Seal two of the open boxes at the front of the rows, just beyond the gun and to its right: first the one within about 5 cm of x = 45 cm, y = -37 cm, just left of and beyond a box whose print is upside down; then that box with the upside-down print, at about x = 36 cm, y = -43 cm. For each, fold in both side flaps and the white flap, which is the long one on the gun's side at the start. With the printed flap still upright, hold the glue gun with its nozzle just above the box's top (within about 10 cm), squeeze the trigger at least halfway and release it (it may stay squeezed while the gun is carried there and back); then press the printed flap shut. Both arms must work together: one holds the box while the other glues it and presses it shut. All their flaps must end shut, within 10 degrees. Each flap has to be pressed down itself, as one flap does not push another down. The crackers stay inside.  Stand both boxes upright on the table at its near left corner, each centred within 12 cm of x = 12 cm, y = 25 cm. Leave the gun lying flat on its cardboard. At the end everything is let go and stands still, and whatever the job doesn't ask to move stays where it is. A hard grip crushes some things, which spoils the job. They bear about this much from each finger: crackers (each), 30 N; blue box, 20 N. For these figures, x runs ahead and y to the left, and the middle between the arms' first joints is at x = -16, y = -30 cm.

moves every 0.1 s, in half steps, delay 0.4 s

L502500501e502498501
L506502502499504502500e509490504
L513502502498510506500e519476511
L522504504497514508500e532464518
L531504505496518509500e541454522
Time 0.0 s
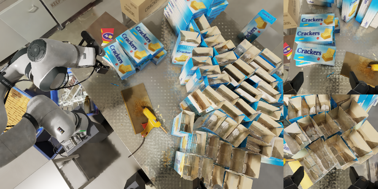C575 R570699205537587532564501423090e446652116 L454698344536587533564503423089e354652230

L537508507495522511500e549450528
L545512505493526513500e559444535
L555516505492530511500e567442543
L562522503490534510500e571444551
L570528501489538509500e577446560
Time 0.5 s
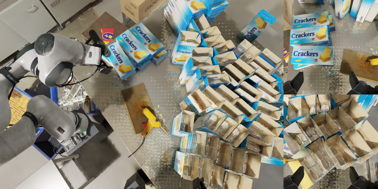C575 R570699205537587532564501423090e446652116 L461700344534591525551505414089e361644235

L582534500485542507500e583448570
L588540497483544503500e589454579
L593546493481546499500e589464586
L598550487482546494500e587474592
L604554482480546490500e586484596
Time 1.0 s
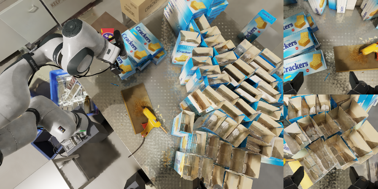C575 R570699205537587532564501423090e446652116 L478708343530595506518500402089e379630250

L605556477477546484500e584494602
L606556473475546480500e582506606
L605554470476542475500e576516606
L606548465475538470500e570526605
L602544465476534465500e564536600
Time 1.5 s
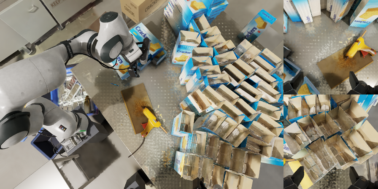C575 R570699205537587532564501423090e446652116 L501721339531592478478485404089e399624271

L594536469475530462500e554542600
L591528472476526461500e547550595
L589524473478520462500e546554587
L581516477481516462500e537554576
L570508484482512463500e527554569
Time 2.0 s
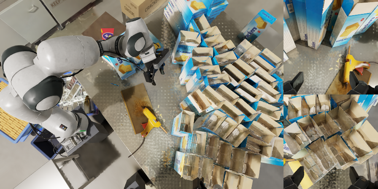C575 R570699205537587532564501423090e446652116 L530735328541572443437477426089e418631300

L561504490483508466500e523552561
L556502494485504469500e519548553
L547498497488502472500e514542539
L534496500491500479500e508532530
L523496502493498485500e504524522
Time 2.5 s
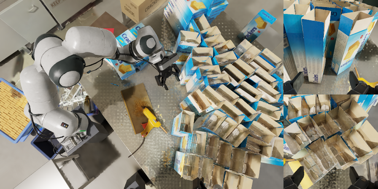C575 R570699205537587532564501423090e446652116 L550740322551544426421490439089e428644319

L514498501497498490500e501514513
L507498500e501506506
hold
hold
hold
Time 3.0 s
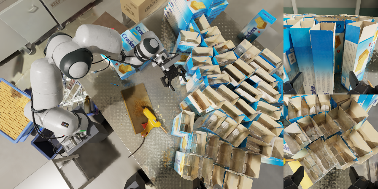C575 R570699205537587532564501423090e446652116 L558740321557529424420500440089e431652327

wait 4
L521510485492508494484
L541518468482514487484
L548524463484514488486
L537518470493508493500
L516494482
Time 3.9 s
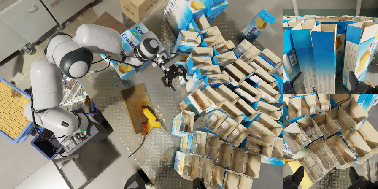C575 R570699205537587532564501423090e446652116 L559739320557527422419500441087e432655329

L511496481
L512504479
L516502474
L512502487
L506500492
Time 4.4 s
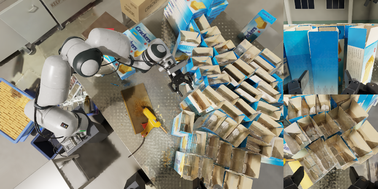C575 R570699205537587532564501423090e446652116 L567742313553516417416501446073e438665333

L506500492
L508502486
L509504487
L508502489
L508500489
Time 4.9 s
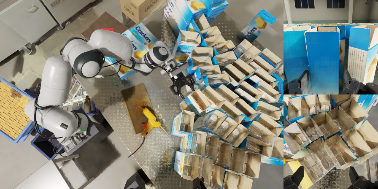C575 R570699205537587532564501423090e446652116 L570742309553516417416501446073e439665332

L506500492
L502502497
hold
hold
hold
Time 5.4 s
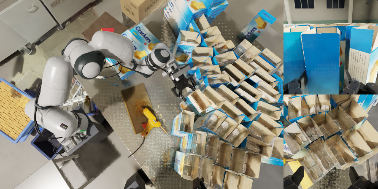C575 R570699205537587532564501423090e446652116 L572743306553517417416501446073e440665331

hold
L500500500500500500484
L500500500500500500484
L500500500500500500487
hold
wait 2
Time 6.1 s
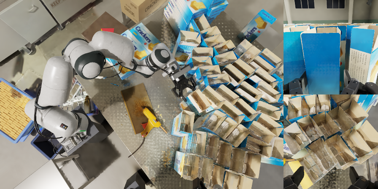C575 R570699205537587532564501423090e446652116 L572743306553517417416501446065e441665331

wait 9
L500500500500500500506
L500500500500500500506
L500500500500500500505
hold
hold
hold
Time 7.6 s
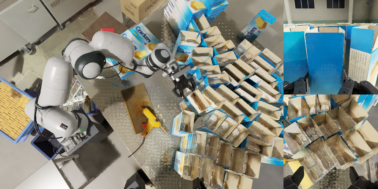C575 R570699205537587532564501423090e446652116 L572743306553517417416501446064e441665331

L500500500500500500493
L500500500500500500493
L500500500500500500495
hold
hold
hold
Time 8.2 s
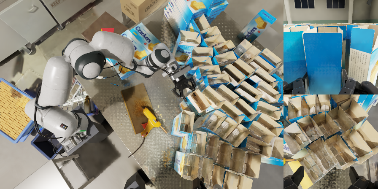C575 R570699205537587532564501423090e446652116 L572743306553517417416501446060e441665331

hold
hold
L500500500500500500506
L500500500500500500506
L500500500500500500505
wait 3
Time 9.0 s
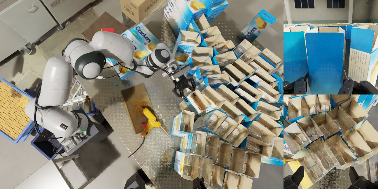C575 R570699205537587532564501423090e446652116 L572743306553517417416501446063e441665331

L500500500500500500493
L500500500500500500493
L500500500500500500495
hold
hold
hold
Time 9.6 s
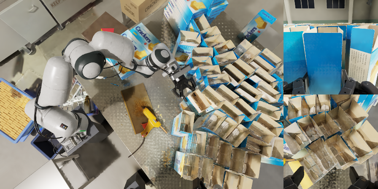C575 R570699205537587532564501423090e446652116 L572743306553517417416501446057e441665331

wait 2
R495504528496500505460 L496496505
R488508558490500510460 L494490508
R488508575489500512460 L492486511
R491504570491500513460 L485488521
R489504563492500511460 L478492531
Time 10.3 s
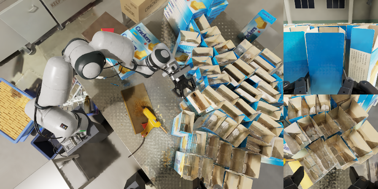C575 R570699206536588532564501423088e447650117 L572743306553517417416501446057e440665331

R486506564492502511460 L474496536
R488506568492502511460 L474494533
R489506566491500513463 L476496527
R488504568489500512472 L474496526
R488506568489500512482 L468496521
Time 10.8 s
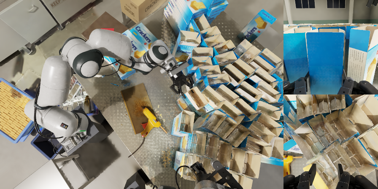C575 R566702225526594523564501423038e461637127 L568741313554517417416501446057e438664332

R487506567491500513492 L462496515500498500500
R488506565491500513500 L463496508500496500500
R489506566490502510500 L460496501499494502500
R488506568490502510500 L459496495499494502500
R487506567491500513500 L459496492500494500500
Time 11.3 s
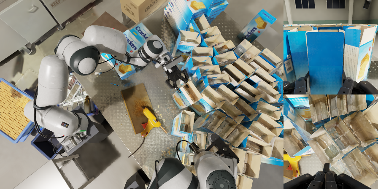C575 R563704240517597515564501423000e472628140 L561741318554517417416501446057e434662334

R489506566491500513500 L457496494500492500500
R489506566489500512500 L457496494500492500500
R487508567490500510500 L459496492500494500500
R488510565494502508500 L459496492500494500500
R490514565 L459496492498494499500
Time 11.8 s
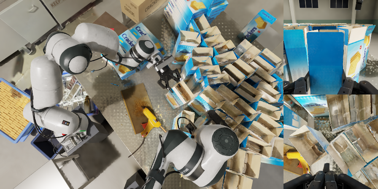C575 R560706259505600506563501423000e487624157 L550741319558517420419500441057e427654331

R487516562499500502500 L456496493498494499500
R490514555 L472498497
R497512542 L490498503
R497510535 L501500506
R496510529 L501500506
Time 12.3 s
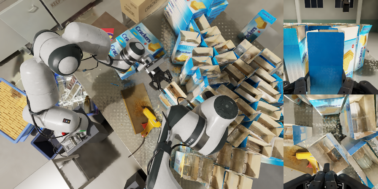C575 R557710275500600501563501422000e497624170 L539741317562517423422499437057e421648328

R497508525 L498502506
R499506519 L498502506
R498504516 L498502506
R499504512
R501502506 L495502506
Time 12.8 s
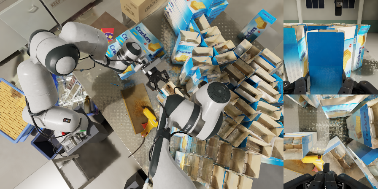C575 R555713284499600501563501423000e502626177 L537741317562517424423499437057e419646327

L493504510
L491506513
L494504508
hold
hold
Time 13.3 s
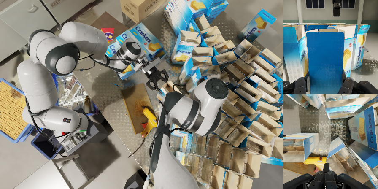C575 R554714287499600501563501423000e503627179 L536742318562517424423499437057e419646327

hold
L503500500500500500506
L502500501500500500506
L505500496500500500505
L509500491
L507500493
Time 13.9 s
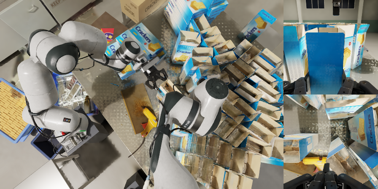C575 R555714287500600501563501422000e503627179 L535743320562517424423500437058e419647328

L508502496
L505502496
L505500496500498500493
L504500498500498500493
L501500498500500500495
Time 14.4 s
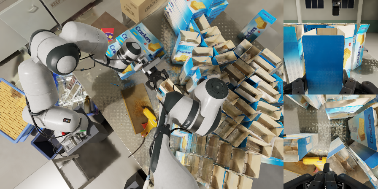C575 R555714287500600501563501422000e503627179 L536743318562517423422500437063e419647328

hold
hold
hold
hold
hold
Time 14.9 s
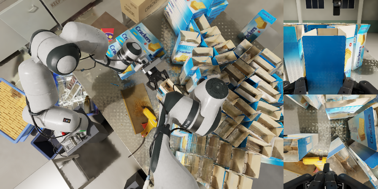C575 R554714287500600501563501422000e504627180 L537743318562517423422499437057e419647328

R497514528
R494528553
R494534563
R495540548
R492544536
R476542540
R467530545
R466516544
R470520538
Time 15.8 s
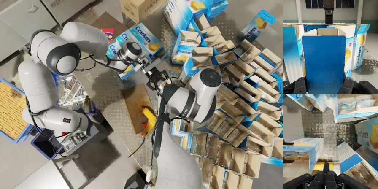C575 R553723299499600501563501422000e509631189 L537743318562517423422500437057e420647328

R478530531
R480530528
R487528518
R494528508
R502516501
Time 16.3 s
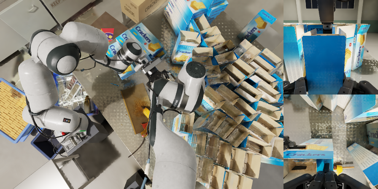C575 R545730309500600501563501423000e511635196 L537743318562517423422500437057e419647328

R502504501
R494458508
R486414517
R473396527
R465416534
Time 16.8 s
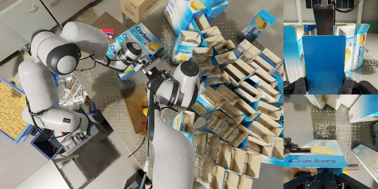C575 R543736312500600501563501422000e511637199 L537743318562517423422499437057e419647328

R462468546
R459496554
R458504556
R462514549
R470524542
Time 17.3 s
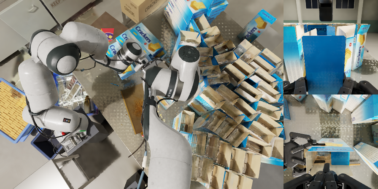C575 R536717320500600501563501422000e510639202 L537743318562517423422499437057e419647328

R495540511
R517542483
R538532458
R534526453
R526528460
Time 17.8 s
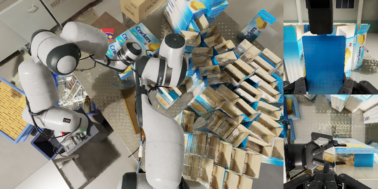C575 R527724331500600500563500423000e510644210 L537743318562517423422500437057e419647328

R522532466
R513534482
R506532492
R498516499
R500504500
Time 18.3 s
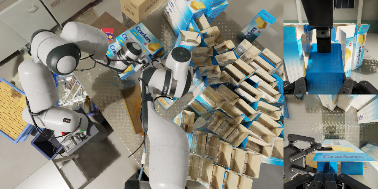C575 R536732321500600500563500422000e511641205 L537743318562517423422500437057e419647328

R505460494
R509418487
R505396476
R494412471
R472466463
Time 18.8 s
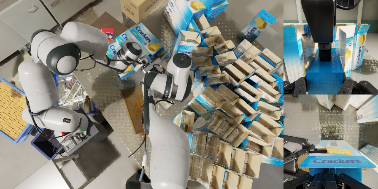C575 R537735320500600501563501422000e511640204 L537743318562517423422500437057e419647328

R455492453
R447506450
R465524467
R482544480
R511550508
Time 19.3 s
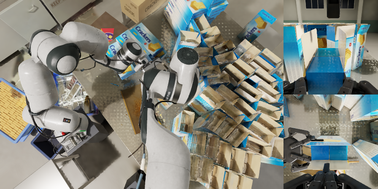C575 R535717313500600500563501422000e508635197 L537743318562517423422500437057e419647328

R530534527
R543522536
R538522530
R523514519
R514510515
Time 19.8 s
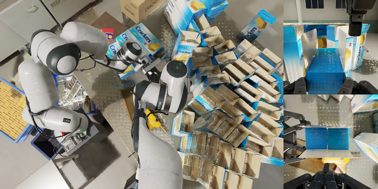C575 R530725308500600501563501422000e505632192 L537743318562517423422500437057e419647328

R513514512
R515518513
R513514512
R505504506
R502504501
